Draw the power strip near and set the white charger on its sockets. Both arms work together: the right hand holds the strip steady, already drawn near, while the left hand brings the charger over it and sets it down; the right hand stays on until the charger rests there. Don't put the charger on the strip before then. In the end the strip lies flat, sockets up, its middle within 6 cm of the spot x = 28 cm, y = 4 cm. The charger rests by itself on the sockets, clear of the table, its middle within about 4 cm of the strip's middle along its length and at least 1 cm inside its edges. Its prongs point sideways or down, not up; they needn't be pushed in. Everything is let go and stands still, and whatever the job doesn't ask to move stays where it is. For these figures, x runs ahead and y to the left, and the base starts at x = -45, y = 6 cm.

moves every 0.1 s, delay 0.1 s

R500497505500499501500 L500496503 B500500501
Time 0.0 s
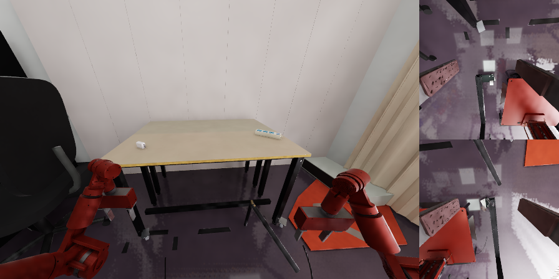C525 R605647317503600503600497496094e632618281 L397644338500600500600500500094e393618296 E500524

R500494510500498501500 L499494505500501499500
R500493512500498500500 L499493506501501499500
R499493511499498500500e506487510 L498494506501500499500
R499492510500498500500e508487509 L498493506
R501491511 L498492505501500501500
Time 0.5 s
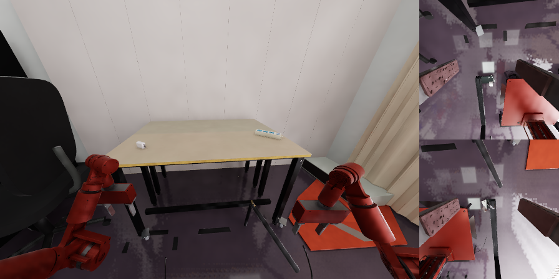C525 R604644322500600502600500500094e633614285 L396639342502600502600498499094e393615299 E500524

R500491511502500500500 L499492505
R499492510 L499493504
R500492510 L499492504501500500500e492493504
R500490510502500499500 L499492504e491493504
R500490510e504489508 L498492504
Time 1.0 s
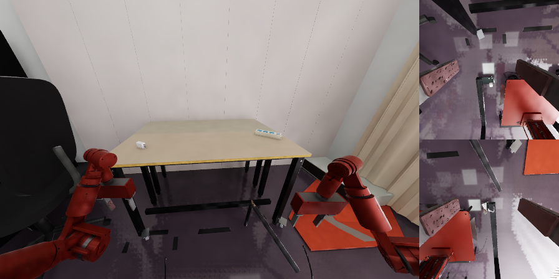C525 R605639328500600505600500499094e633610289 L396634345502600505600498498094e392611302 E500524

R500491509e504489507 L498492504501500500500
R500490509501500500500 L498492503
R500490509502500500500 L499491503
R500490509 L499491504501499501500
R500490508502500499500 L499492503
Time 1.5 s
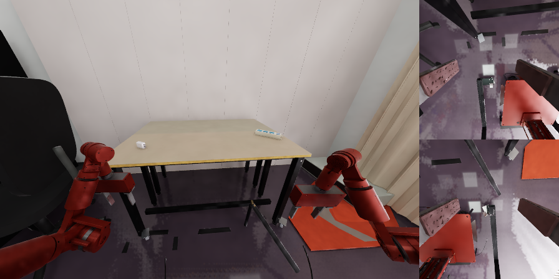C525 R605634333500600507600500499094e634605293 L396628347502600507600498498094e390606305 E500524

R500489508 L499492502e491493503
R500489508 L499491503501500500500e489492503
R500489508501500499500 L498491502
R500489507 L498492502
R500489506502499499500 L498492502501499501500
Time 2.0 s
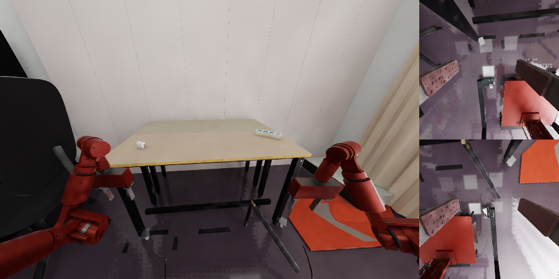C525 R605628338500600509600500499094e633601296 L396622349502600509600498498094e389602307 E500524

R500488506 L499491502
R500488507501500500500 L499491502501500500500e491491503
R500489507 L499491502e488491502
R500488505501500499500 L498491502
R500487505 L498491502
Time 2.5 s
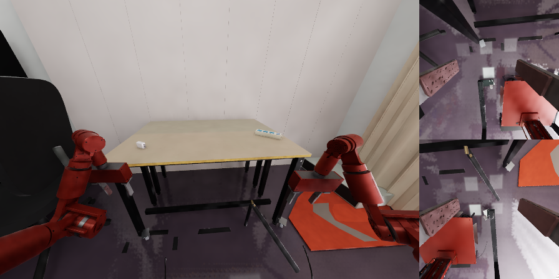C525 R605621342500599512600500499094e630597300 L395615351502599512600498498094e386597310 E500524

R500488506 L499491501
R499488505 L499492501500499500500
R499488504 L499492501e487490501
R499488504 L499491501e484488501
R500488505 L498491501
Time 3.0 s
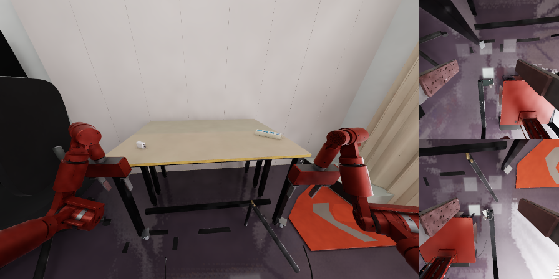C525 R605616345501599512600499500094e623595304 L395609351502599512600498499094e384592312 E500524

R500488504 L498491501
R498487503 L499491501
R500485504e490487503 L499490501e486484497
R500485504e490486503 L499489501500500501500e482482496
R499487502e482489504 L498491501
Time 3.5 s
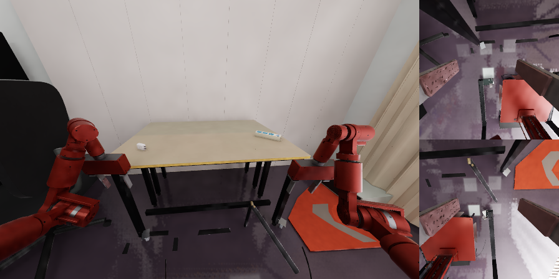C524 R604610350501599512600499502094e614592311 L394604352502599513600498500094e380585311 E500524

R500484502499500500500 L498490500
R499485503498501500500 L499490500500499500500
R499484503 L499489501e484481494
R499485502498500500500 L499490501500500500500e482482496
R497486501497502500500e486482502 L499491500
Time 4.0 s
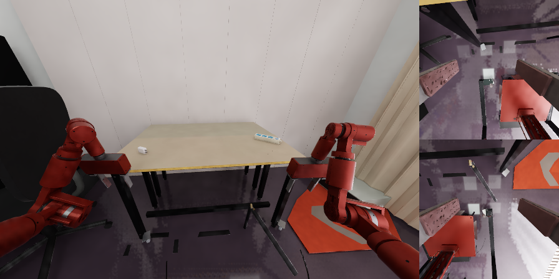C523 R606612353501600509600499502094e606594314 L396607355502599514600498499094e377586313 E500524

R499483502 L498489500500499500500
R499484502499500500500 L498489500
R500485502498500500500 L499490500500499501500e487482494
R500484502 L499490500e485481493
R499483501499500500500 L498490499500500500500
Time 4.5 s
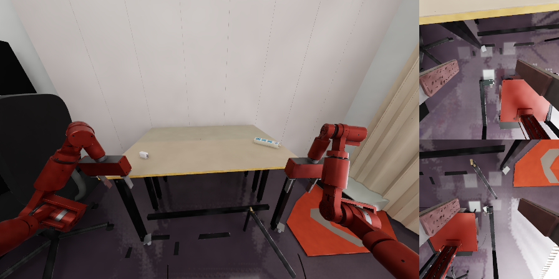C524 R606614352501600506600499500094e603593312 L396609355501599516600499499094e373587310 E500524

R499484501498500500500 L498490500
R500484501 L499491500500499500500
R500484501498501499500 L499490500
R499484501e492480501 L498490499500500501500e490481494
R499483501499500500500e492480501 L498489499e489480494
